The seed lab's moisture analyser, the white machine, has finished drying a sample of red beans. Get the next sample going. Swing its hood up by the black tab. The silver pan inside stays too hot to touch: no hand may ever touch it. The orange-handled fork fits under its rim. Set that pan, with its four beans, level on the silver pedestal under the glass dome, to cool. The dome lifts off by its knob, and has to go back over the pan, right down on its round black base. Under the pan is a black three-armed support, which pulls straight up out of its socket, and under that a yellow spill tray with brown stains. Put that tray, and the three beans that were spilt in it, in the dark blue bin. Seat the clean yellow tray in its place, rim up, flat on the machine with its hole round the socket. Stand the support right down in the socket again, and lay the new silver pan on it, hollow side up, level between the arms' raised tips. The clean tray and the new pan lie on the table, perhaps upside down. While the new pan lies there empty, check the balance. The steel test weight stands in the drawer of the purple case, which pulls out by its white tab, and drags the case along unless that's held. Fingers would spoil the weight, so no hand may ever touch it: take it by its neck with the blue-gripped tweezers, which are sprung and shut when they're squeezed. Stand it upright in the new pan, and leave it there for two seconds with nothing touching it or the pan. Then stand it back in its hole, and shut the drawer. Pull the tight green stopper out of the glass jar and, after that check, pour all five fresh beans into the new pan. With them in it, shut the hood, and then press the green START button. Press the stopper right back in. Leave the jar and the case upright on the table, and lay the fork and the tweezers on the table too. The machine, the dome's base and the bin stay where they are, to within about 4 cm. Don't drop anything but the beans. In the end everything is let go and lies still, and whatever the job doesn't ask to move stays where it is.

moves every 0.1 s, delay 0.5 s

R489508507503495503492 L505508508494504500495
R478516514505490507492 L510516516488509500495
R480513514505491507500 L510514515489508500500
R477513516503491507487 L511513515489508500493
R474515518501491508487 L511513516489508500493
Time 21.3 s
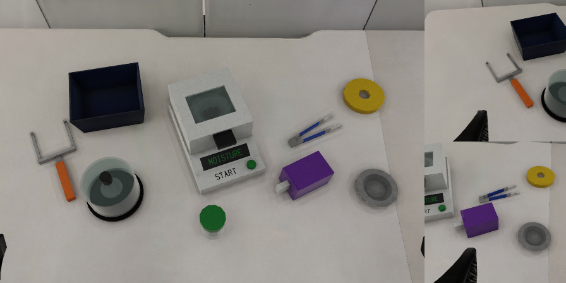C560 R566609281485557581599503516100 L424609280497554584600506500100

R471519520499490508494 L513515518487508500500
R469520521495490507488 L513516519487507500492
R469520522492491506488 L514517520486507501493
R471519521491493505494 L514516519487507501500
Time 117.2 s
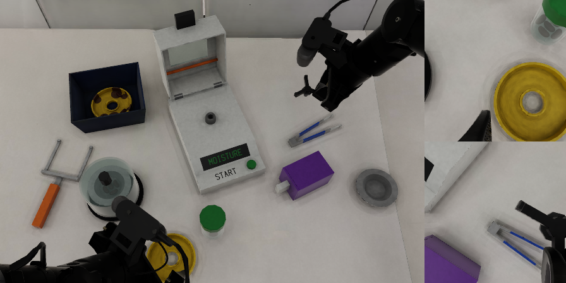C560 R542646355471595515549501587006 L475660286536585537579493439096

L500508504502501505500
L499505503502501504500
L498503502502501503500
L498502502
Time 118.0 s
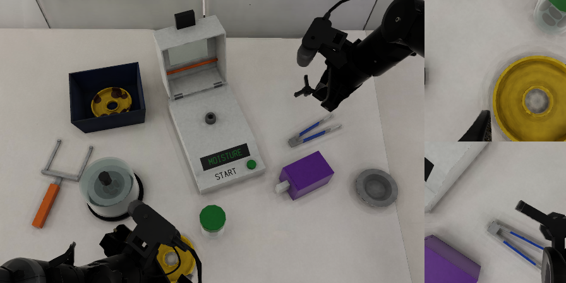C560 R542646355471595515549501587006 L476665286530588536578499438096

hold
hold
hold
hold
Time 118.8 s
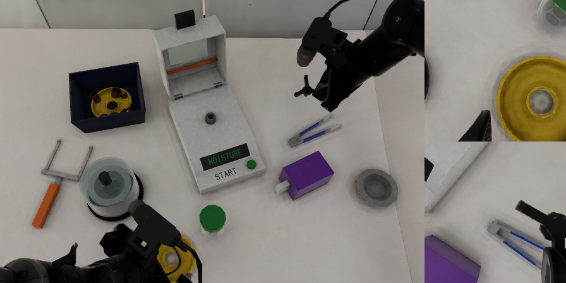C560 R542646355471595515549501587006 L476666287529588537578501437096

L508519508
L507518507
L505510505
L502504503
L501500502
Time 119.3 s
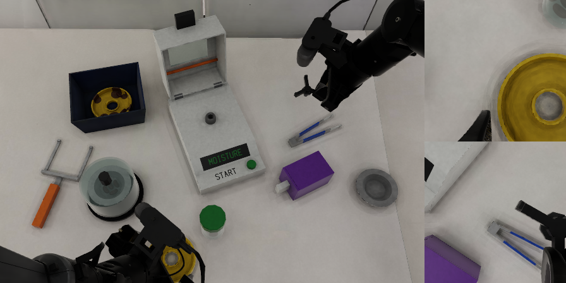C560 R542646355471595515549501587006 L477673288527589537577503436096

hold
hold
hold
L500500501500499500495
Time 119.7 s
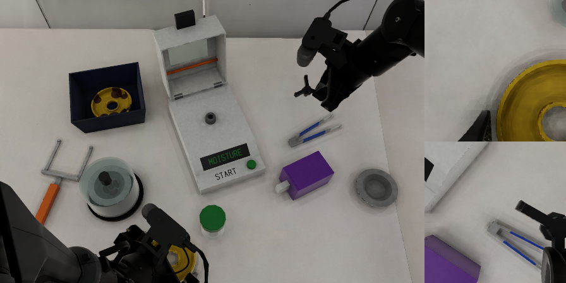C560 R542646355471595515549501587006 L478678290529588537576502436096

L500500501500499500495
L500500501500499500490
L500500500500500500490
L500500500500500500490
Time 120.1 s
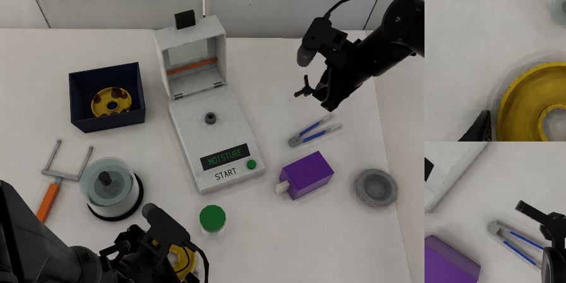C560 R542646355471595515549501587006 L478678290529588537577502436096

L500500500499500500490
L500500500499500500495
L500500499500500500495
L500487498499499496495
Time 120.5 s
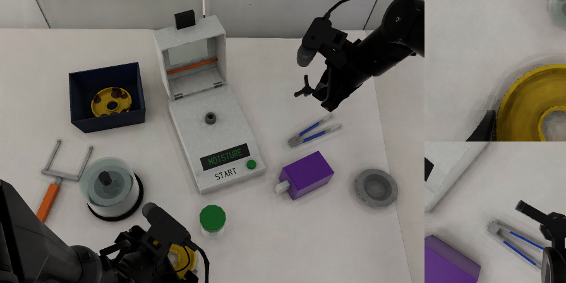C560 R542646355471595515549501587006 L478678290529588537577501436086

L499473499499498491505
L493464502499495488500
L487462505500493488500
L480458510501489487500
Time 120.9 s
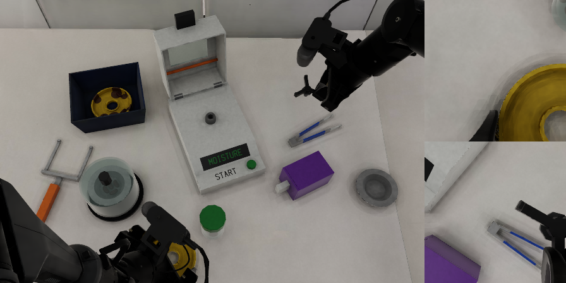C560 R542646355471595515549501587006 L478678291529588537577501437086

L475455514502487486500
L473453517505486485500
L473452518506486486500
L476453525507485488500
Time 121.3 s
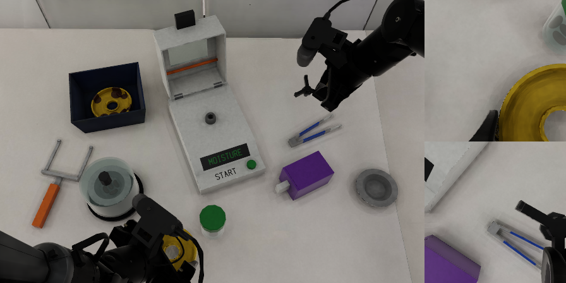C560 R542646355471595515549501587006 L478669292537584539580493440086

L478453531507485490500
L486456542506486493500
L493458551504488496500
L500468550502491499500
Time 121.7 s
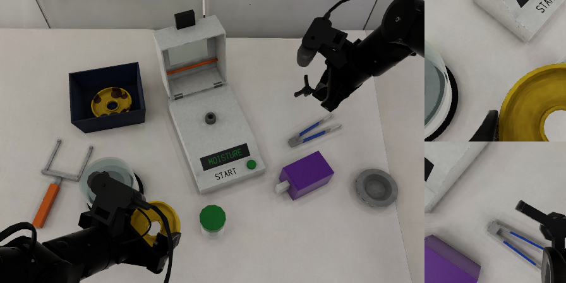C560 R542646355471595515549501587006 L472652298544575549586480453086

L504478546499494501500
L505486541498496502500
L504492527498498502500
L506494527498498503500
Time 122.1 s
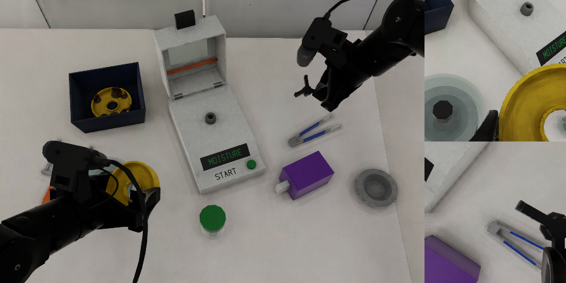C560 R542646355471595515549501587006 L466636313541566563591473469086

L509495532497498503500
L511494539497498503500
L507496528499498503500
L510500527498499504500
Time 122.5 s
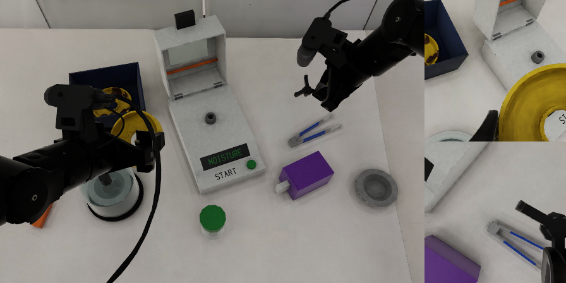C560 R542646355471595515549501587006 L467630326537566565593473475086

L514504530497499504500
L516504532497500504500
L520510528496501505500
L525517525495503506500
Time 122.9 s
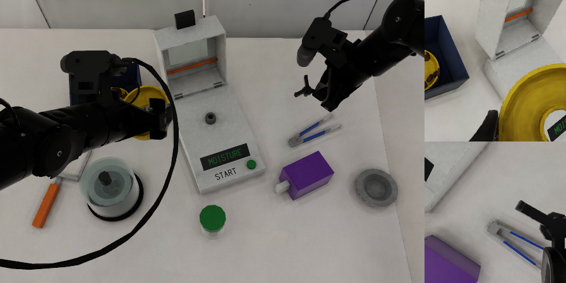C560 R542646355471595515549501587006 L471628338533570564594475478086

L522516518496502506500
L522520512495503506500
L524524509495503507500
L526528508494504508500
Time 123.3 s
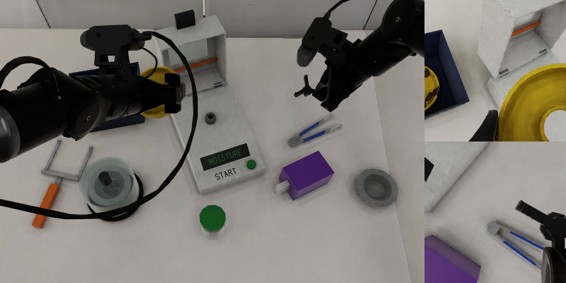C560 R542646355471595515549501587006 L474630347529573562596478480086

L527530506494503509500
L525529505495503509500
L522525504496503508500
L515516503498502505500
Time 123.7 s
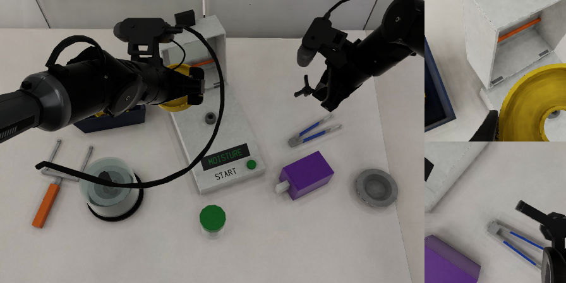C560 R542646355471595515549501587006 L482639354525579556596484479086

L511513502498501505500
L509512501499501504500
L508512501499501505500
L507510501499501504500
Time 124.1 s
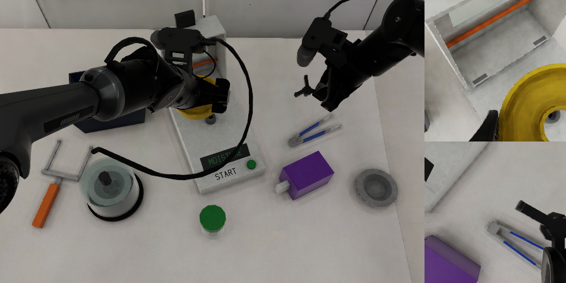C560 R542646355471595515549501587006 L490648356520584550597491477086

L505505500499501503500
L503504500
L502504500500500503500
L502506499500500503500
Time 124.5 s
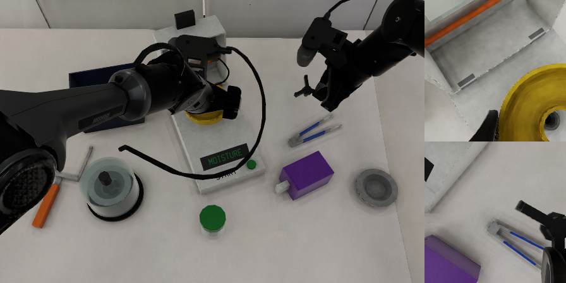C560 R542646355471595515549501587006 L493654356516587548597495476086

L502506499499500503500
L502506500499501503500
L501502500
hold
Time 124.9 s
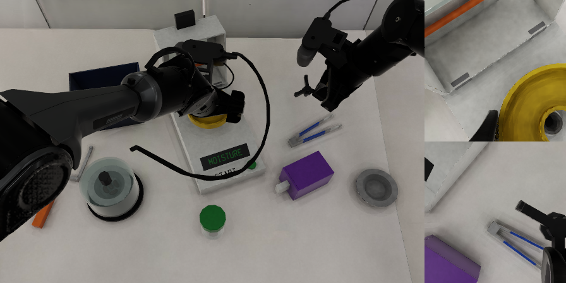C560 R542646355471595515549501587006 L494658357513588546597498476086

L502498499
L502497499
L502497499
L501498499
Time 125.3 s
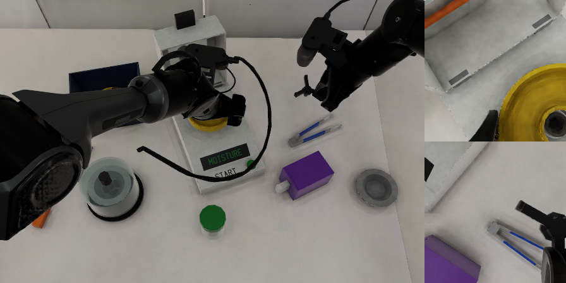C560 R542646355471595515549501587006 L494661357511589545597500477086

L501498500
L501498500
L500498501
hold
hold
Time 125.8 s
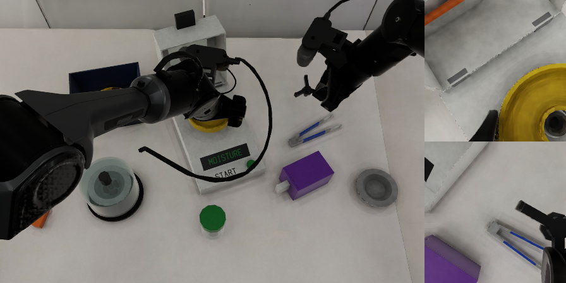C560 R542646355471595515549501587006 L494661356510589545597501476086

L500502499503500498500
L499505498506500497500
L500504498505499496500
L501502498503499497500
hold
L502499499
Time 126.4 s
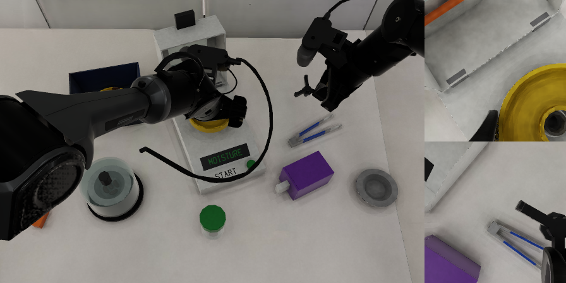C560 R542646355471595515549501587006 L494661356510588545597502475086

L501500498
L501501498
L501504498
L501507499
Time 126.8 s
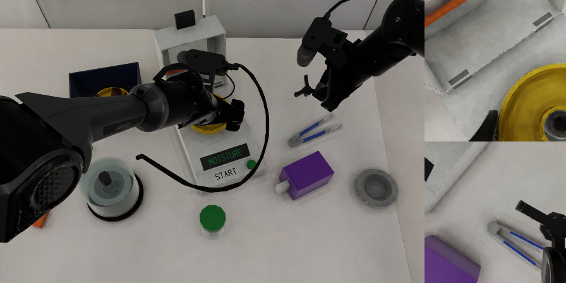C560 R542646355471595515549501587006 L494662356511586550597502475086

L501506500
L500509500
L500512499
L499512498
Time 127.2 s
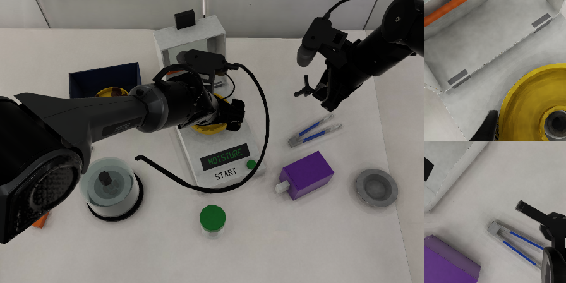C560 R542646355471595515549501587006 L494662356512586550597501476086

L499512498
L499513498
L499512499
L499510498
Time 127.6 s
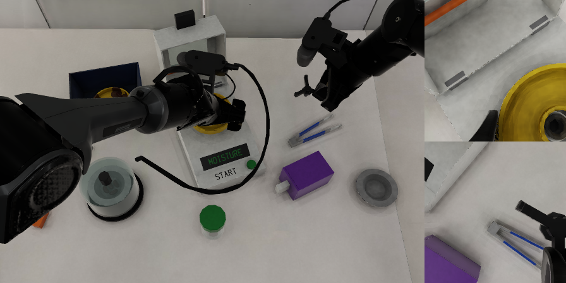C560 R542646355471595515549501587006 L495662357513585551597500476086

L499508498
L499507499
L499507499
L499506499
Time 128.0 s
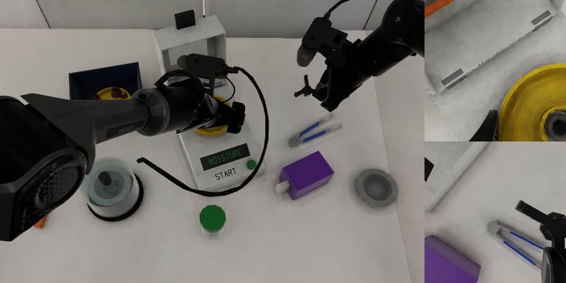C560 R542646355471595515549501587006 L494664356513585551597500476086

L499504499
L499503499
L499502499
L499502499
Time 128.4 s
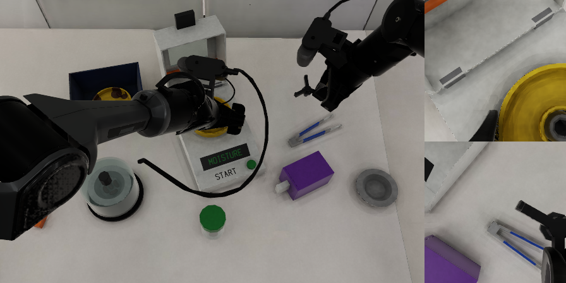C560 R542646355471595515549501587006 L494665356513585551597500476086

L499502499
L499502499
L499502499
L499502499
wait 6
L500498500499500500514
L500494500499500500512
L499494500499500500507
L500491502
L501491503
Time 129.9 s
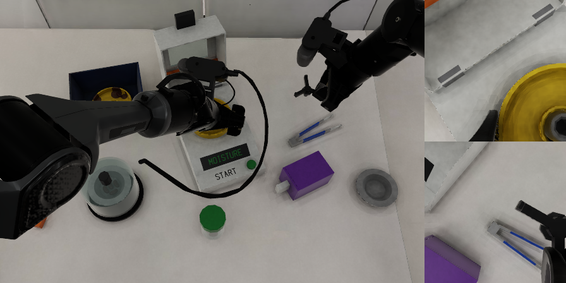C560 R542646355471595515549501587006 L494666356513585550597500475086

L501490504
L501479504
L500468504
R485501500500497500500 L495466503502498498500
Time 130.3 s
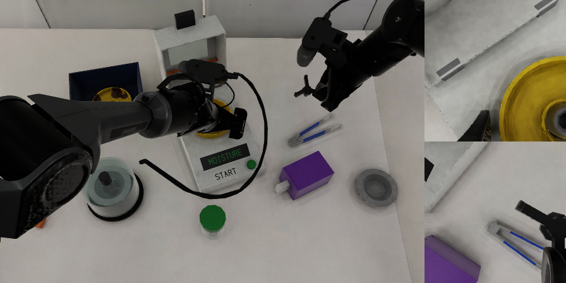C560 R542646355471595515549501587006 L494667355512587548597501475097

R470503499500494500500 L490468502503497498500
R473503500500494500500 L491478502502498498500
R469505499500493500500 L479485498501495499500
R465506500500492500500 L468486495501493500500
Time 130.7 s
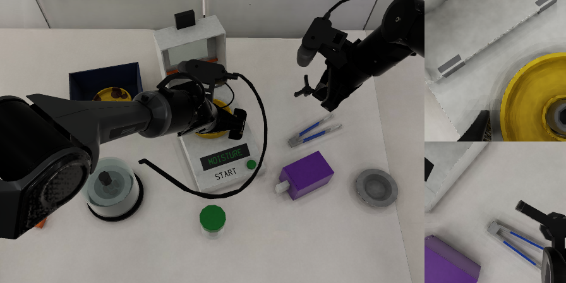C560 R542646355471595515549501587006 L493665354511587547597501475097

R462506500500492500500 L464486494501492499500
R460506499500492499500 L462484495502491499500
R462506498500492499500 L461483495502491498500
R462506498499491499500 L460483494502491498500
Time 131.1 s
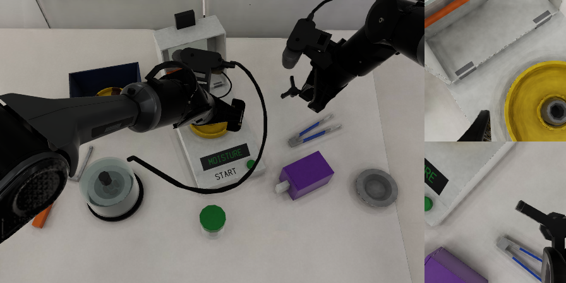C560 R534647354470594513543501590006 L491658354511587549597500477097

R473505498499493499500 L472486497503494498500
R474505497499494499500 L472486497503494498500
R472506497498494499500 L468485496503493498500
R467506497498493499500 L463484493502492498500
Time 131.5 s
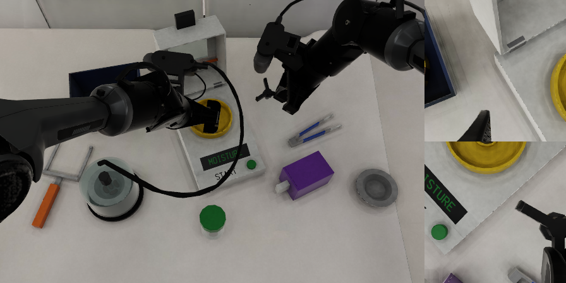C560 R523648354468594512536500593006 L479656351506587548599502485097

R475506496498494499500 L471486497502493498500
R479506496499494499500 L473487497502494499500
R482506497499495499500 L474487496502494499500
R482506498499495499500 L474488495502494499500
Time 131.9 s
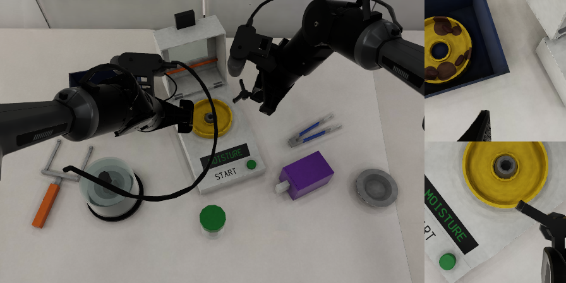C560 R512649355467594510528499596006 L467653347502587549600501494097

R486505497499496498500 L479490497502495498500
R489508497499497498500 L483491498502496498500
R492510497499498498500 L486491499502497498500
R493511498 L488491500502497499500
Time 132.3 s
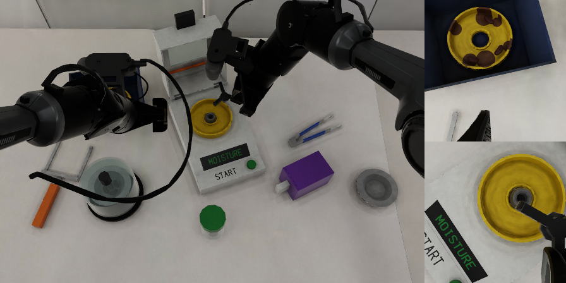C560 R504650355466594508522500598006 L456651345498587549600502502097

R495510498 L491491500502498499500
R496510499 L495493501
R497510500 L498494501
R498511501 L499494502
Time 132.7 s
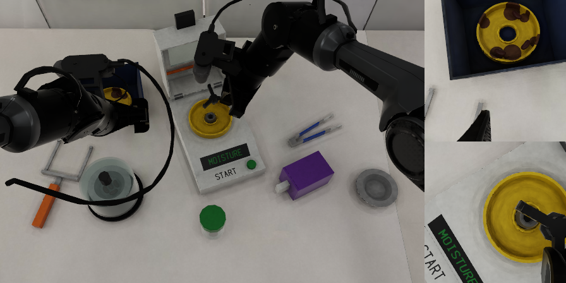C560 R500651354467594506518500598006 L449649344495587549600502508097

R498512501 L500494502
R498510500 L500494502
R498508499 L500494502
R498506499 L500495502
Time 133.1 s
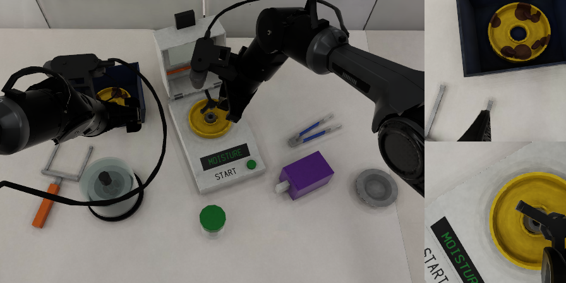C560 R499654353467594505518501598006 L447649343494587549600502509097

R498505499 L500497501
R498505499 L500498501
R498505499
R498504499
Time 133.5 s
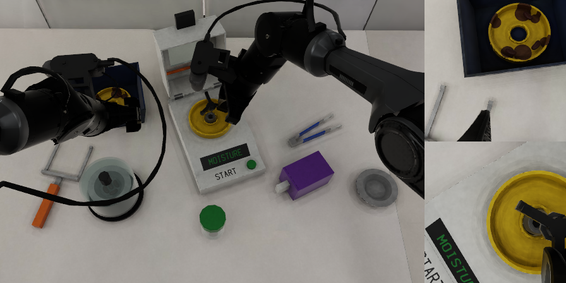C560 R499656354468594505518501598006 L447648343494587550600501509097

R499503499
hold
hold
hold
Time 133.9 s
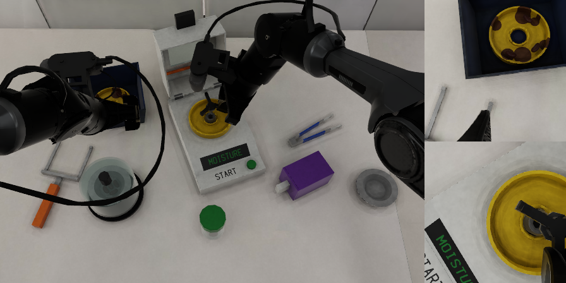C560 R499656354468594505518501598006 L447647343494586550600501510097

hold
R501504500499499498500
R502507500498499495500
R502506500498499496500
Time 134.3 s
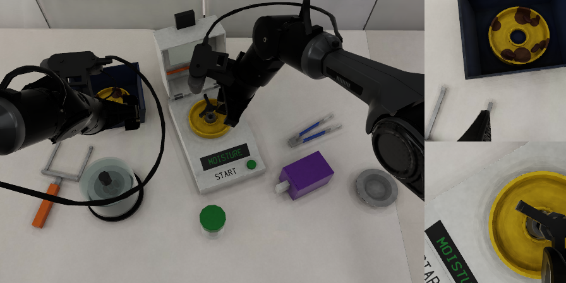C560 R498657354468595505518501598006 L447647344495586550600501509097

R502502499498500497500
R502498498
R500497499
R500497499
R500497499
R501501499
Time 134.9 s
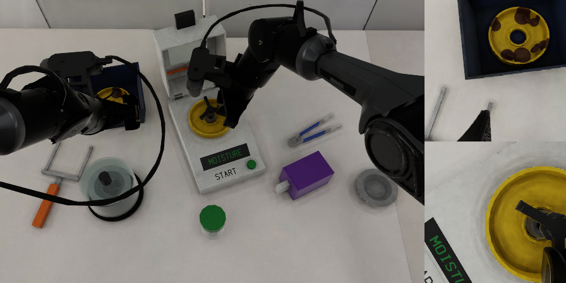C560 R499660354471596504517500599006 L447647344495586550600501509097

R501504499
R500507500
R500509500
R500510499
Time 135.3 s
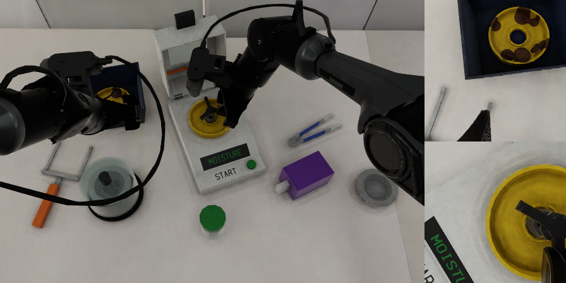C560 R499659354472596504517501599006 L447647344495586550600501509097

R500510500
R501509500
R501507499
R501506499
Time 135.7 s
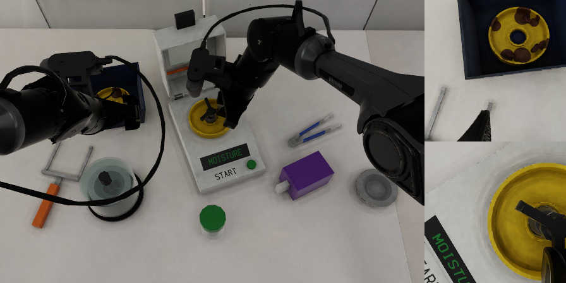C560 R499660354472596503517502599006 L447647344495586550600501509097

R501505499
R501505499
R501504499
R501504499
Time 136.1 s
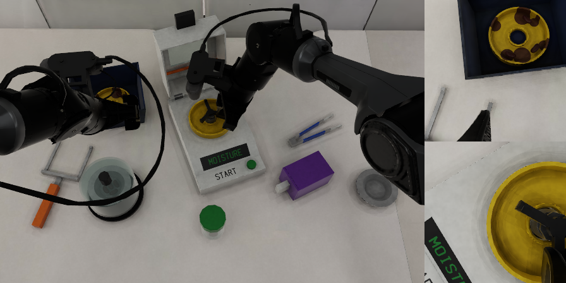C560 R499662354472596504517501598006 L447647344495586550600501509097

R501503499
R502502499
R502501499
hold
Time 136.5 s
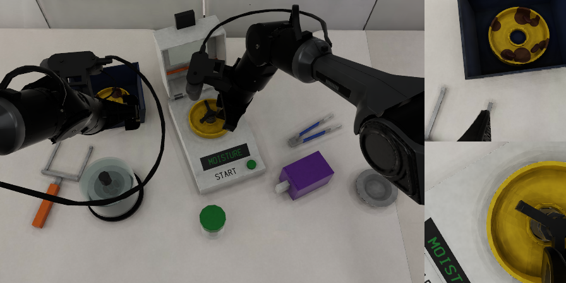C560 R499662354472596504517501598006 L447647344495586550600501509097

hold
hold
R500500500500499500523
R500500500500499500523
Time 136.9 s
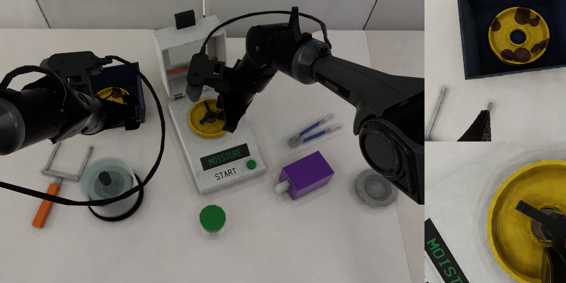C560 R499663354472596504517501598006 L447647344495586550600501509097

R500499500500500500514
hold
hold
hold
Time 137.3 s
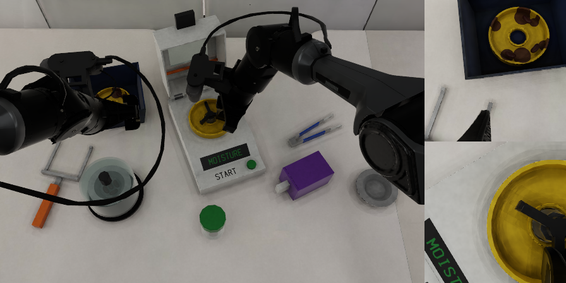C560 R499663354472596504517501599014 L447647344495586550600501509097

hold
R500486501507501500500
R501473501514501499500
R505468502517501499500
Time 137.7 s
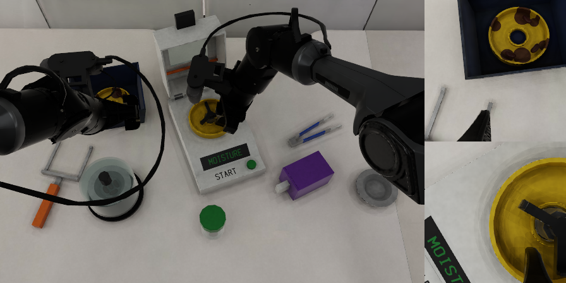C560 R499663353472596503516502599028 L447647344495586550600501509097

R506467503519501499500
R516473498518502499500
R524476493518502498500
R530481490518502499500
R533485488518502499500
R532488489517501500500
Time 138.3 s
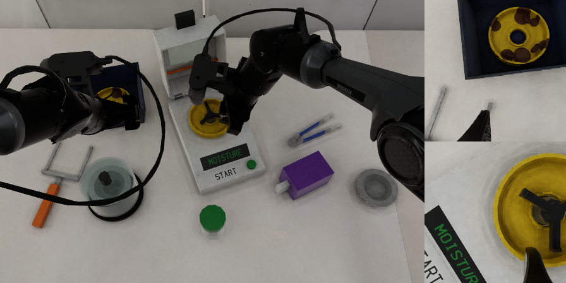C560 R501657352474596513517492598028 L447647344495586550600501509097

R533491490516501501518
R534492490515501502518
R535493490515502503509
R522493495511501503500
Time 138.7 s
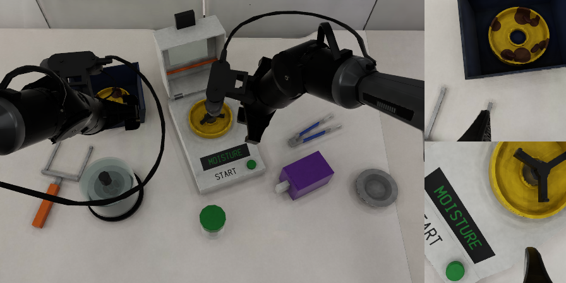C560 R511651346478593530519474595028 L447647344495586550600501509097

R522493495510501504516
R526494492510502505515
R533496488511502506507
R522496493509501505500
